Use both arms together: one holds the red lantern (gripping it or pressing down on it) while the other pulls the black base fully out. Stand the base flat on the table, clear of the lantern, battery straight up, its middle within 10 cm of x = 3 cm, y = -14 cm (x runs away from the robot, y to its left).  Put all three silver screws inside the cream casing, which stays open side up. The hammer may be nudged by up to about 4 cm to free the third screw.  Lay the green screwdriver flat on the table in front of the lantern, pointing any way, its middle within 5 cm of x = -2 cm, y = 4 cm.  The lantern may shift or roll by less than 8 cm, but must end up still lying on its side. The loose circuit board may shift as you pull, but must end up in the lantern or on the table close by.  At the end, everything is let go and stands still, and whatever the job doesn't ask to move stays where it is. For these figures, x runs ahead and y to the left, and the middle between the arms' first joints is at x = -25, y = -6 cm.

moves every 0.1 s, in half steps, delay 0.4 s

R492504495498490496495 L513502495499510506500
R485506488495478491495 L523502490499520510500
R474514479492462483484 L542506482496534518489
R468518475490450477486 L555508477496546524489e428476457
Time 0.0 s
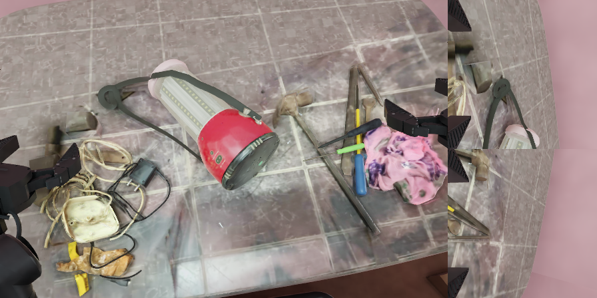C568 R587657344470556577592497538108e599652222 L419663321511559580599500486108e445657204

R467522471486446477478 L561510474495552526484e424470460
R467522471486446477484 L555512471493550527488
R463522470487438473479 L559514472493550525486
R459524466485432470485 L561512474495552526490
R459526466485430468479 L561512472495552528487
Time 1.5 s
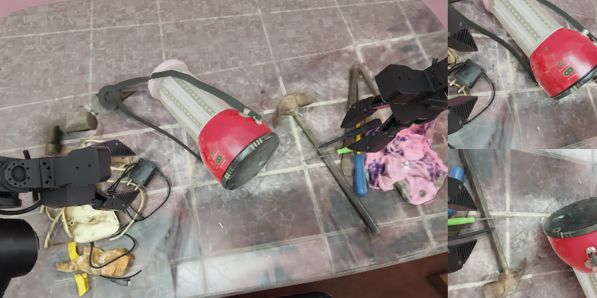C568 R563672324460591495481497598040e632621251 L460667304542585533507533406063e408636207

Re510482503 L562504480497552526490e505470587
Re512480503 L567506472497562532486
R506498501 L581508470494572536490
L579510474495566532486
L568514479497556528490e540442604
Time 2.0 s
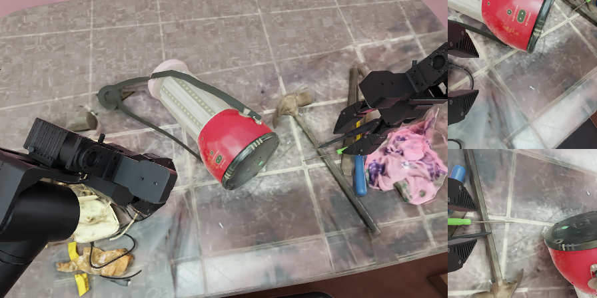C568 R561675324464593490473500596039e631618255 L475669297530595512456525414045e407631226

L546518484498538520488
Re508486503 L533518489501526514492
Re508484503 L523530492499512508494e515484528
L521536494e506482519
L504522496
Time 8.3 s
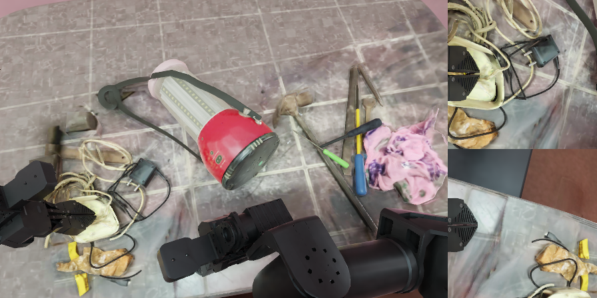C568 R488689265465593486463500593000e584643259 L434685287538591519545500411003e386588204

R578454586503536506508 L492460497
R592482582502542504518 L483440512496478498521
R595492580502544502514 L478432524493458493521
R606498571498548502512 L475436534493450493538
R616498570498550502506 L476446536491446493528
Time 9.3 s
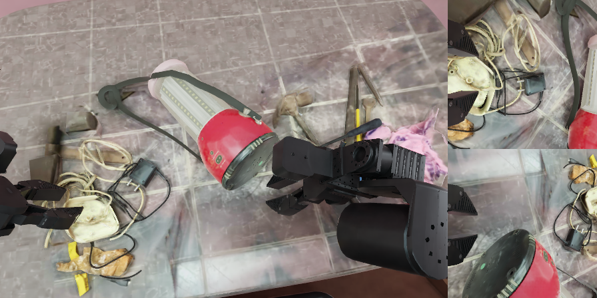C568 R527670296457590508514498599028e608640252 L429670292535590525576487437054e386584202

R608520547500536504500 L467468549491444493509
R572530527498520504500 L465476549487442491505
R545534516498508502500e499508466 L465480551487442491500
R518522506e508498483 L465486553489442491500
R508506501 L467488551489444491500
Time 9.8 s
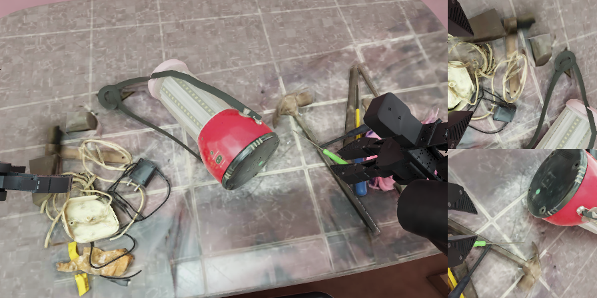C568 R559671312461589525553499585030e616642236 L423661302528591530596476483100e386586208

L467492547487444491500
L469492545487446491500
L479494534491460493500
L485494527494472495500
Re512492503 L492494515496486498500
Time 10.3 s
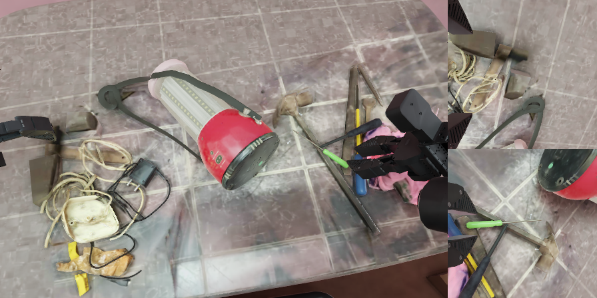C568 R567676315462588527558500582030e616644230 L415657314520593532590470532103e387588213

Re512492503 L499496506e502510502
L502496502
hold
hold
hold
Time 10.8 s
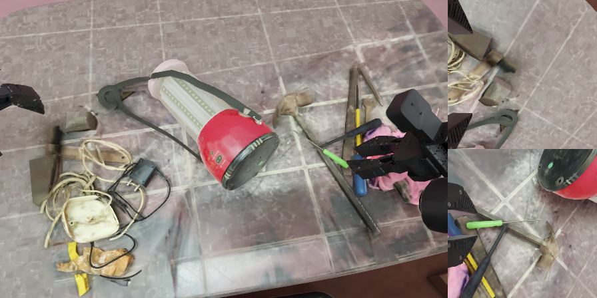C568 R567676315462588527558501581030e617643230 L410656322514594530573470562103e387590217

hold
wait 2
R485518511500494500489
R472534521500486500489
R470548519500488500492
R478550516500494500500
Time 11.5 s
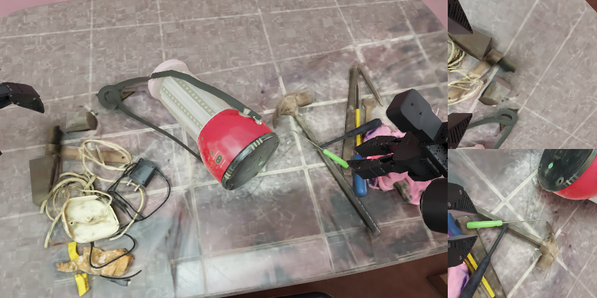C568 R567676315462588527558500581030e617643230 L410655322514594530573469562103e387591217

R486540503
R494528497
R498516498
R500512498
R500508496498500500480
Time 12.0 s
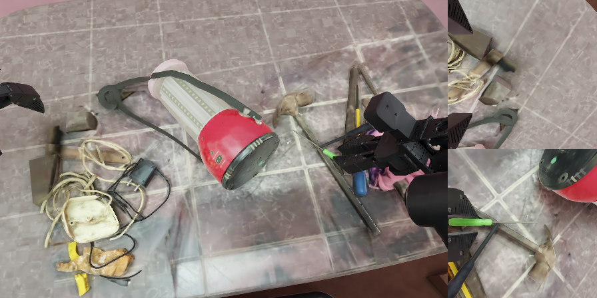C568 R562684319460588525552499586020e612646230 L410655322514594530573469561103e387591217

R500506496498500500480
R500506496498500500488
R500506496500500500492
R500506496500500500492
R500506496498500502492
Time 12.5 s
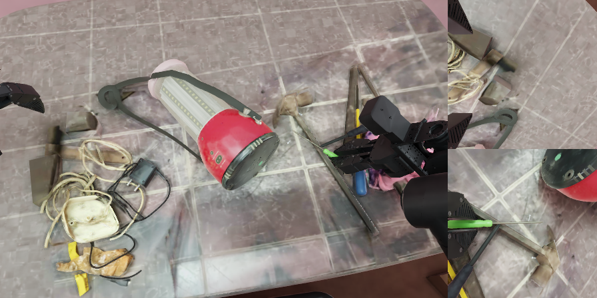C568 R562687320460588525551499586011e611647229 L410655322514594530573469561103e387591217

R500506496
R500506496
R500506496
R500506496
R500484496
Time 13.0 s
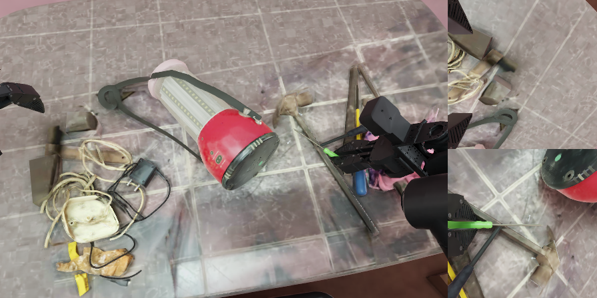C568 R562687319460588525551499586009e611647229 L410655322514594530573469561103e387591217

R500464496
R501446506
R501440508e532472541
R501462508e523480528
R501482506
R498496502
R500496502
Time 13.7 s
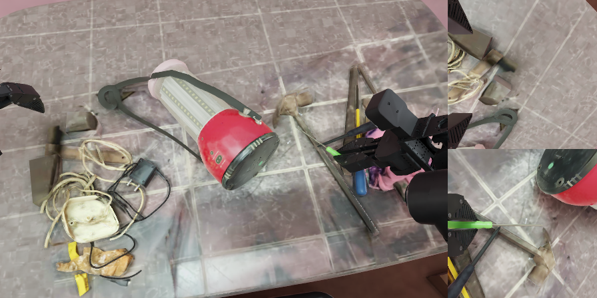C568 R562682318459588523552502586009e613645232 L410655322514594530573469561103e387591217

R500496502
R500496502
R500496502
R500496502
R500496502
R502498504
R502498502
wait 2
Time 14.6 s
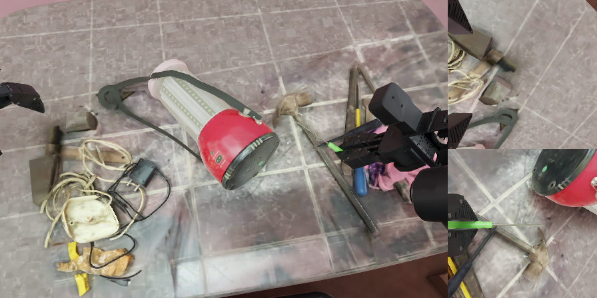C568 R562678319459588523551501586010e616643235 L410655322514594530573469561103e387591217

R495496485500490498491
R491492469500480498491
R480488440500464498491
R476484421500454498491
R466486416498452498491e552464483
R460490420498454498491e550458501
R443494426501458494491
R425500428501460494491
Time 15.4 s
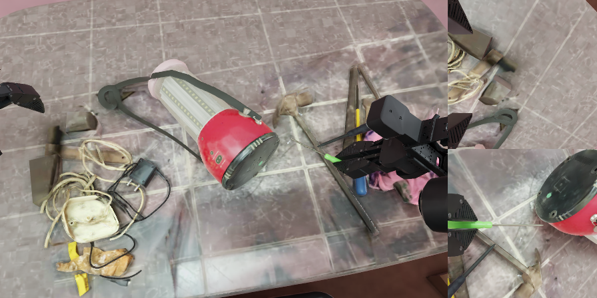C568 R559676312457589518538500593009e619641232 L410655322514594530573469561103e387591217

R400504432501462494491
R390508439501464492491e466492595
R381508440501464494491e447492609
R385506446503466492491
R387514449503470492491
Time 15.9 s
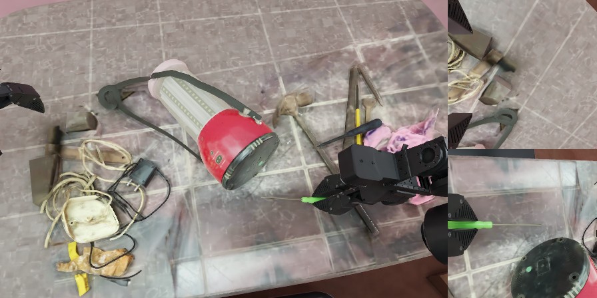C568 R546673293456590500499500600009e627635234 L410655322514594530573469561103e387591217

R387522449503470492491
R411534461503480490491
R434542473505490490491e424500541
R454544479503496492491
R462540480503498492491
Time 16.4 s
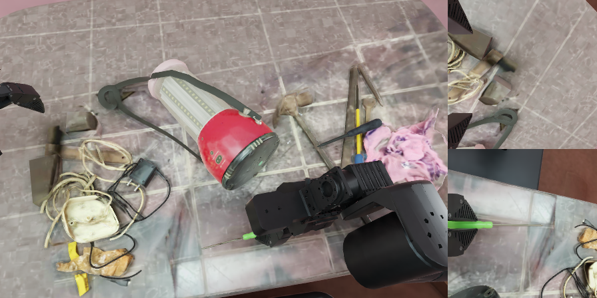C568 R515677277465593489469500595010e610635258 L410655322514594530573469561103e387591217

R479528490
R492516495
R498510502
R500508500
hold
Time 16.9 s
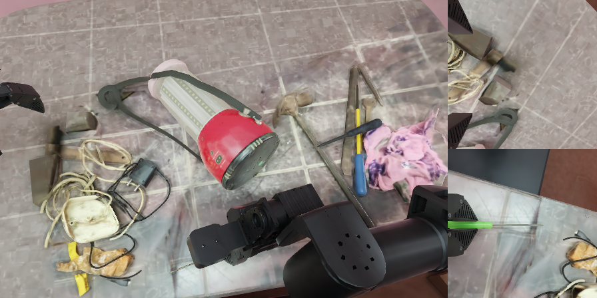C568 R501687271472595489463500593010e593636266 L410655322514594530573469561103e387591217

hold
hold
hold
R500500500498500500514
R500500500498500500513
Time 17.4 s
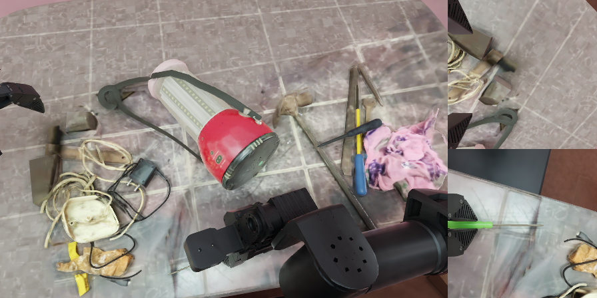C568 R501689271473596490463500593010e593637265 L410655322514594530573469561103e387591217

R500500500500500500511
R500500498500500500505
R504478500
R508456503
R521418512504496500500
R537392516504492498500
R552392525506490497500
